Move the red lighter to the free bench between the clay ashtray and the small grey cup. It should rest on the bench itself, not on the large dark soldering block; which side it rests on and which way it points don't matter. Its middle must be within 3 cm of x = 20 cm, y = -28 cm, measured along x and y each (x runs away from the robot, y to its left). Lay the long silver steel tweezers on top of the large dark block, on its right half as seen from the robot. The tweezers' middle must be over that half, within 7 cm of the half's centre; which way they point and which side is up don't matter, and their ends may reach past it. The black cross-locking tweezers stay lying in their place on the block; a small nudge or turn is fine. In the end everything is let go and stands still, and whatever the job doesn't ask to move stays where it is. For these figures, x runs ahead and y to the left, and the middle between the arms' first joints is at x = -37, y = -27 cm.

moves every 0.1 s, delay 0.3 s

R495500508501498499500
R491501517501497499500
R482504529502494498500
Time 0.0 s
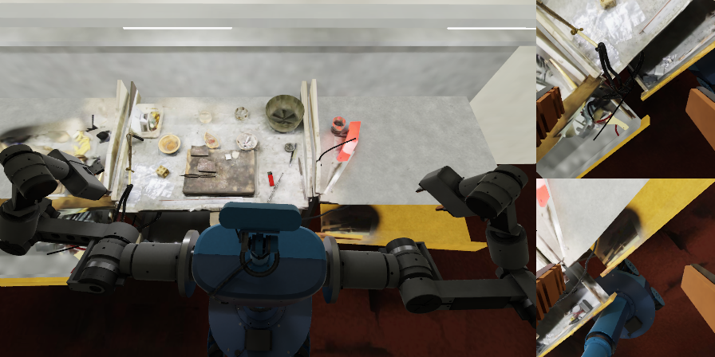C563 R621702338500596527570519431068 L377702349503596528572517433068

R474507539503491497500
R467514544504490496500
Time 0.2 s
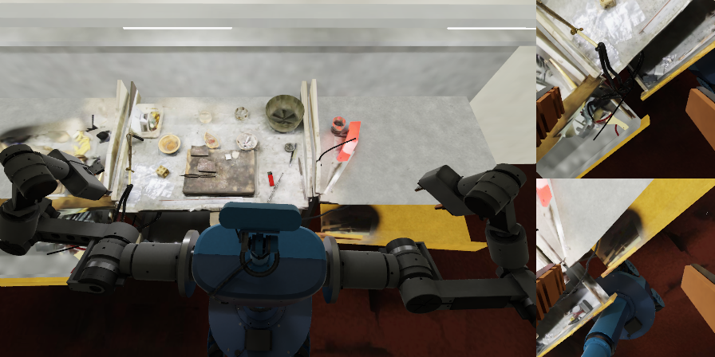C563 R619702341500596528572519433068 L377702349503596528572517433068

R462520546504489496500
R458525543503488496500
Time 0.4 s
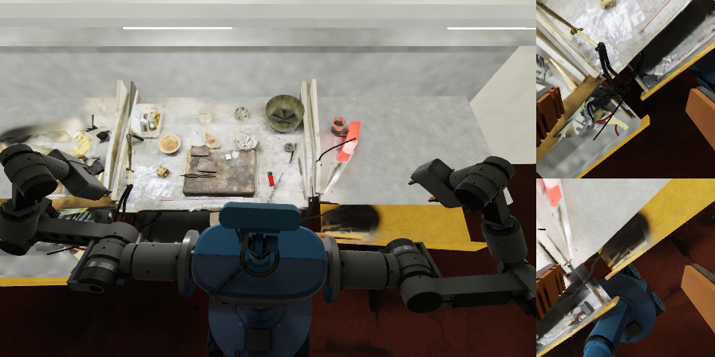C563 R614703349500595531577520439068 L377702349503596528572517433068

R457528539503489496500
R456530535504490496491
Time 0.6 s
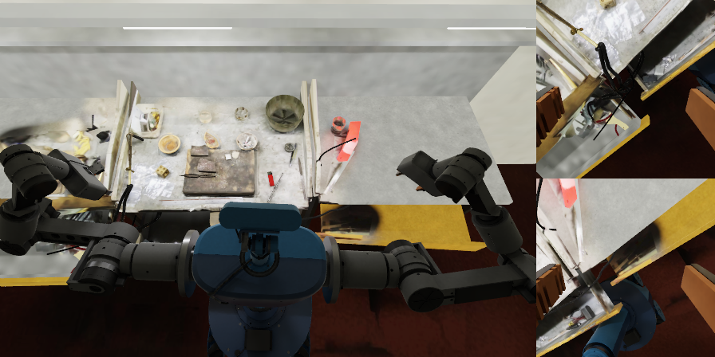C563 R606706360500594534582519446068 L377702349503596528572517433068

R453533533504489496491
R452535528503489496490
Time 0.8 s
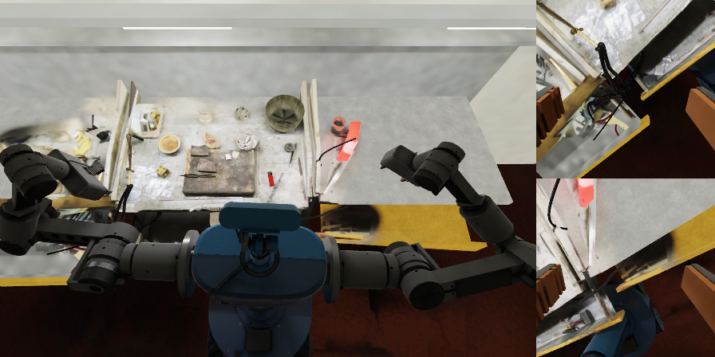C563 R598712369500593537587518453068 L377702349503596528572517433068

R451536525503490496492
R449536522503489496490
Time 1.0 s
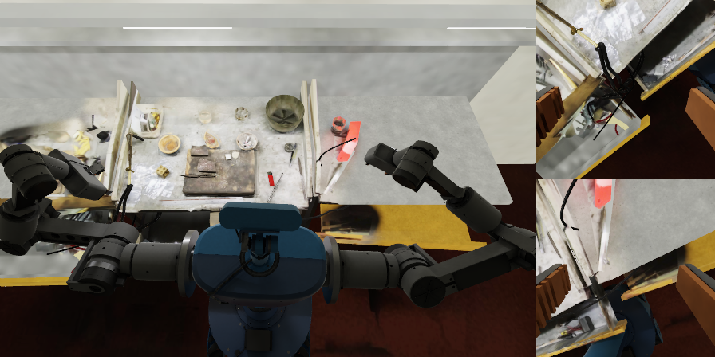C563 R588718376500592540591516461060 L377702349503596528572517433068

R448536519503489496492
R447537516504489497490
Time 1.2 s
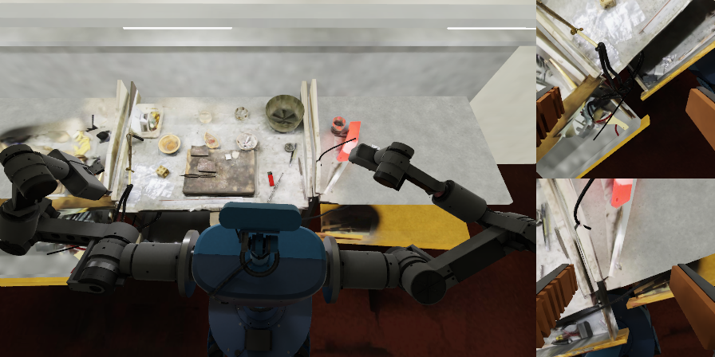C563 R578726382501591542594514468052 L377702349503596528572517433068

R446537514503489497492
R446535511503489496493
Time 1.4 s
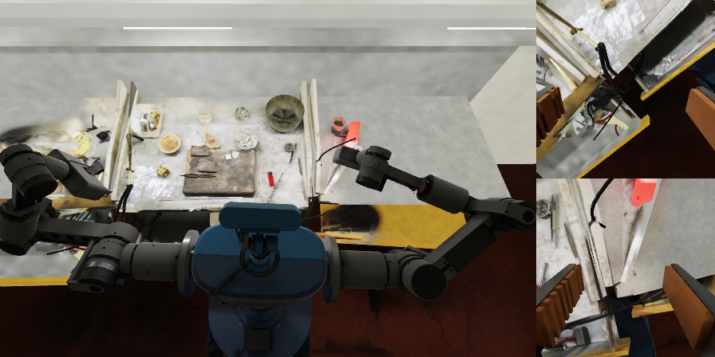C563 R568733387500590544596512476044 L377702349503596528572517433068

R443536508504488496495
R442535505503489497500
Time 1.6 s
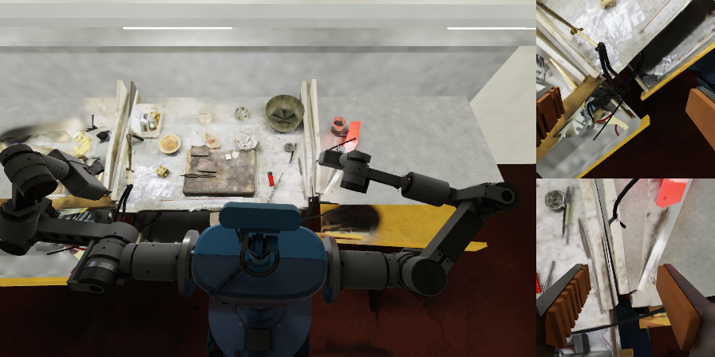C563 R557740391499588547598510484036 L377702349503596528572517433068

R441535503503489497500
R442536500504489497500
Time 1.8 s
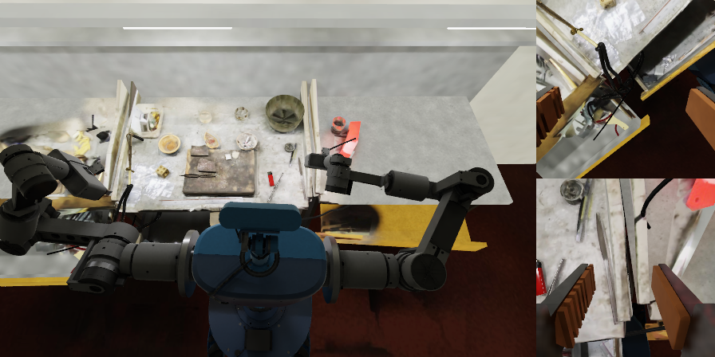C563 R546747394498587550600506493032 L377702349503596528572517433068

R444538497503489497500
R451536496502491498500
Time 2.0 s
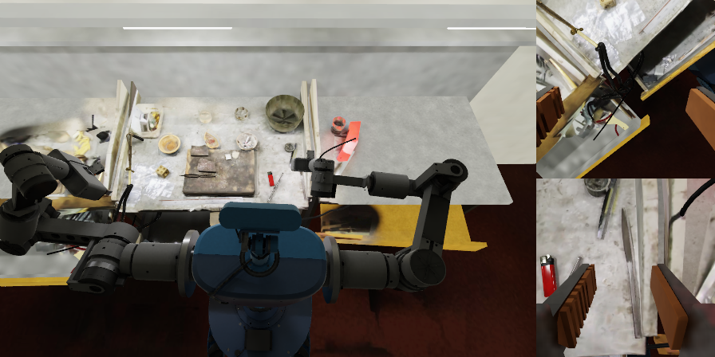C563 R534754396496586552600504501032 L377702349503596528572517433068

R457533495501494499500
R469524495
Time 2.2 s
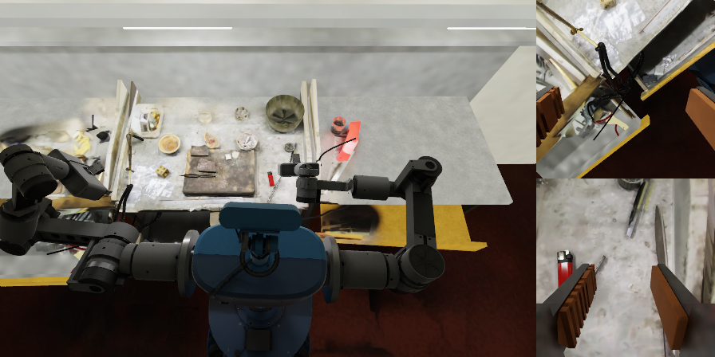C563 R523762397495584554600501509032 L377702349503596528572517433068

R479516495
R488508496
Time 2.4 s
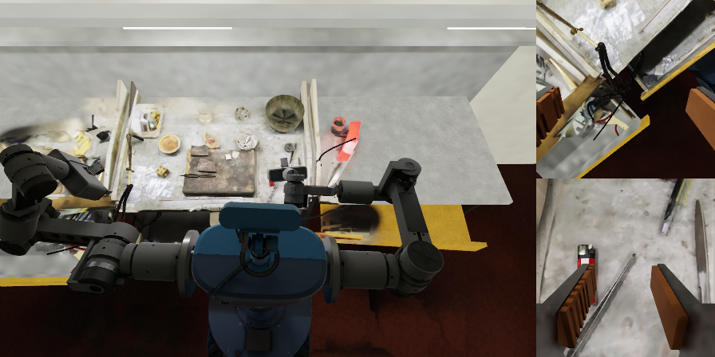C563 R514768397493584554599499514032 L377702349503596528572517433068

R496504498
R499502499
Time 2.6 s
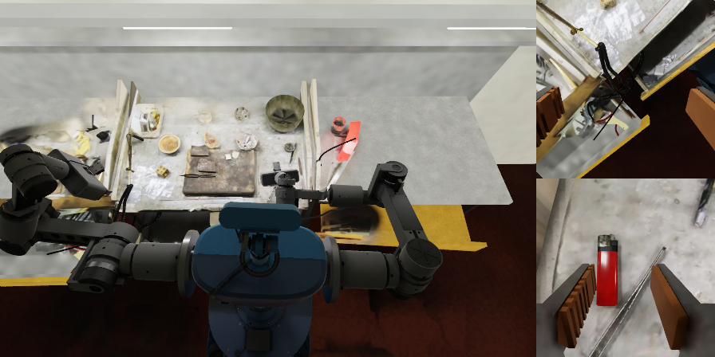C563 R510771396493584554599499514032 L377702349503596528572517433068

hold
hold
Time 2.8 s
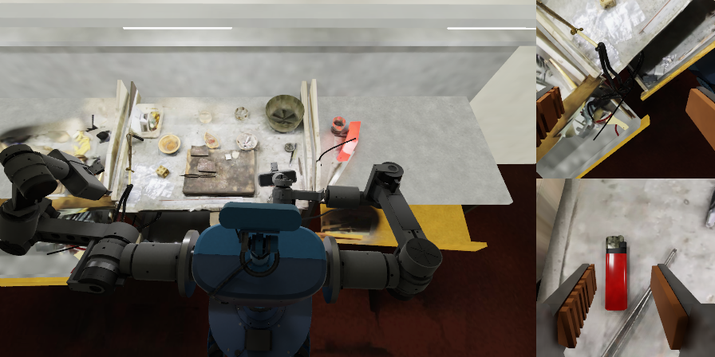C563 R509772396493584554599499514032 L377702349503596528572517433068

hold
R498506502
R496511505500501500500
R494517507
R494522508
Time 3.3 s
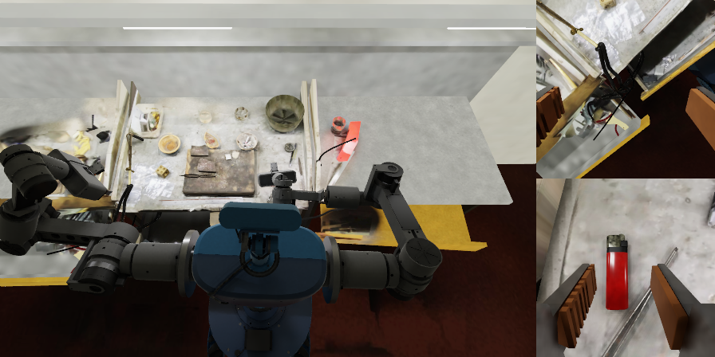C563 R508773396493584554599499514032 L377702349503596528572517433068

R496518505
R498513502
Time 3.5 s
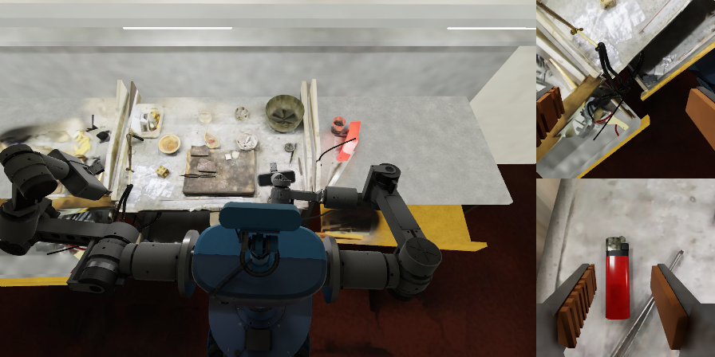C563 R507776398493584554599499513032 L377702349503596528572517433068

R499509501
R500506500
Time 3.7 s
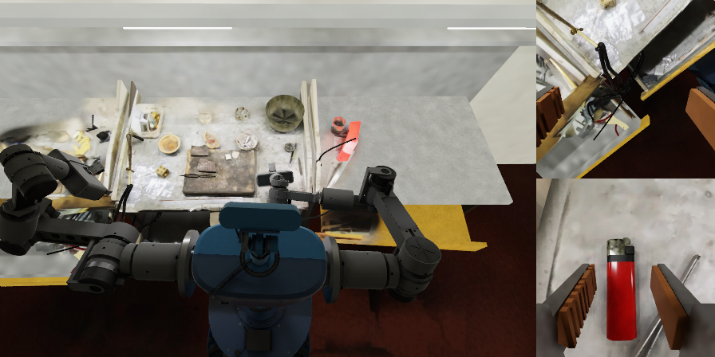C563 R507781400494584554599499513032 L377702349503596528572517433068

R500503499500501500469
R500501500500501500469
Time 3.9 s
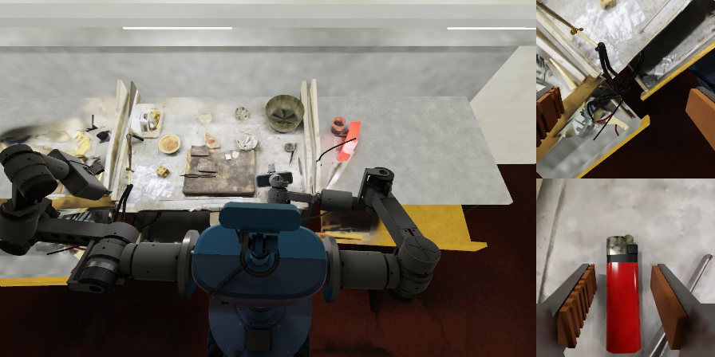C563 R507782400493584554599499513032 L377702349503596528572517433068

R499500500500500500482
R499500500500500500482
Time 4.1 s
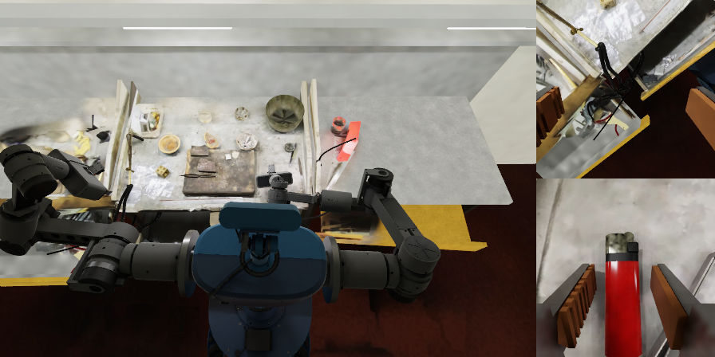C563 R506783400493584554599499513019 L377702349503596528572517433068

R500500499500500501482
R500494499
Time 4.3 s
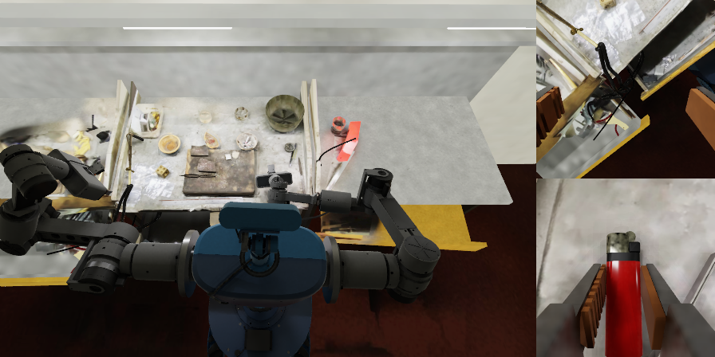C563 R506783400493584554599499513019 L377702349503596528572517433068

R499487500
R499480501
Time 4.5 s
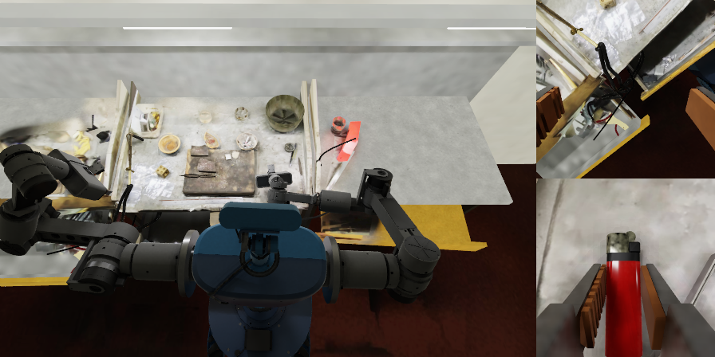C563 R506783400493584554599499513019 L377702349503596528572517433068

R500477500
R500486500
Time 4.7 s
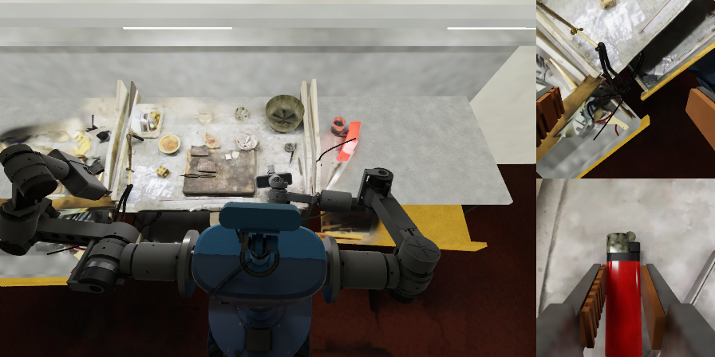C563 R506781400492584554599500514019 L377702349503596528572517433068

R501497500
hold
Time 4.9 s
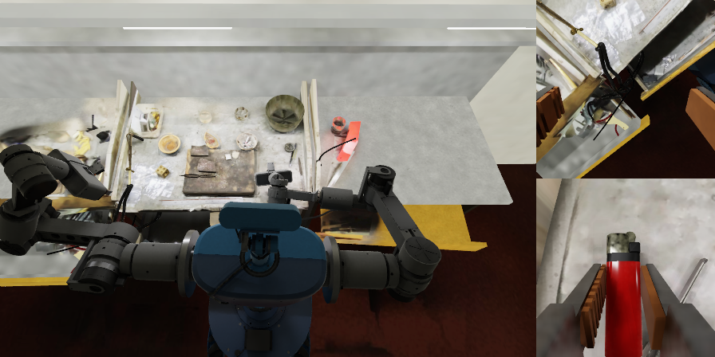C563 R505776400492584554599500514019 L377702349503596528572517433068

hold
hold
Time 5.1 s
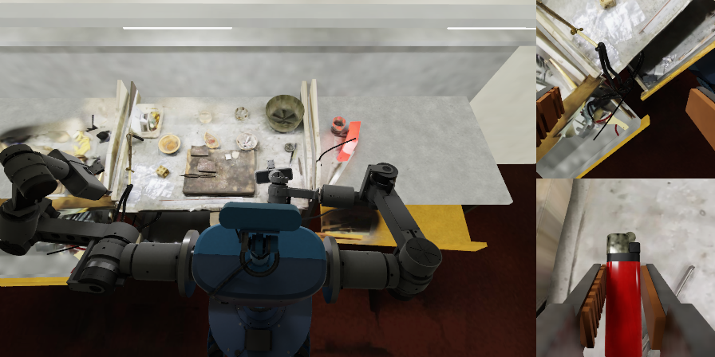C563 R506774400492583555599500514019 L377702349503596528572517433068

hold
R500501509
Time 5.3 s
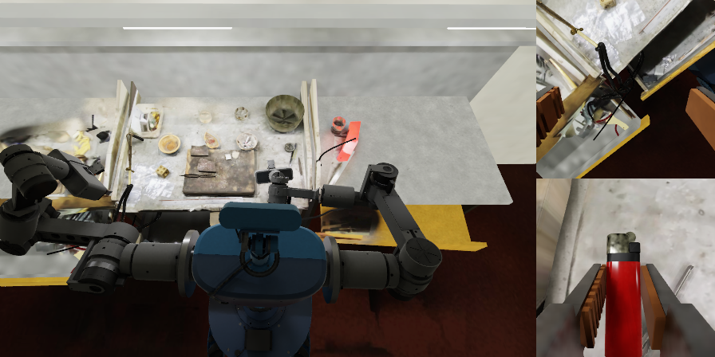C563 R506774400492583555599500514019 L377702349503596528572517433068

R501500518500498500490
R502498531500492500490
R503498544500488500490
R504498547500488500490
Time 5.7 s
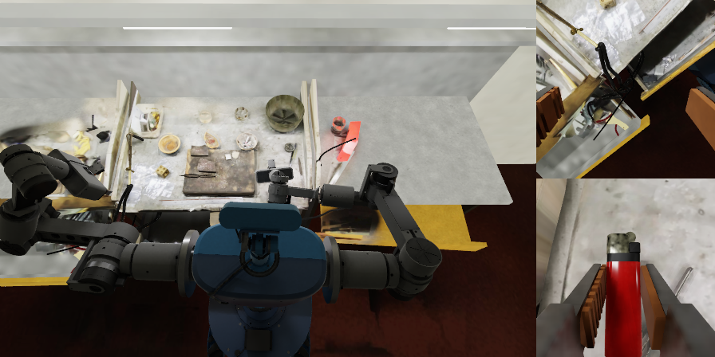C563 R506775403492584554599500515019 L377702349503596528572517433068

R503498545500488500490
R502505537500493501490
